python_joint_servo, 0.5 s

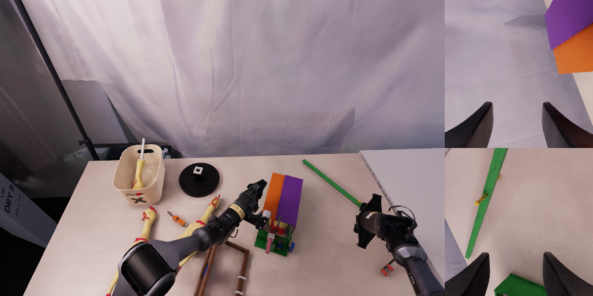R joints -18 73 -44 -5 33 102, 293 -403 178, 52 -22 -82, -72 40 -57, 45. L joints -46 112 -61 -1 -36 98, 396 -83 223, 74 -67 -12, 3 21 -98, 44. Camera -63 51 894, 70 -1 -71, -3 -100 -2
right.servo_j([-0.321, 1.282, -0.761, -0.081, 0.567, 1.785])
right.gripper.move(0.045)
left.servo_j([-0.809, 1.959, -1.064, -0.010, -0.625, 1.708])
left.gripper.move(0.044)

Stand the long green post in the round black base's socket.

right.servo_j([-0.486, 1.506, -0.874, 0.048, 0.482, 1.783])
left.servo_j([-0.779, 1.947, -1.084, 0.005, -0.661, 1.701])
left.gripper.move(0.045)
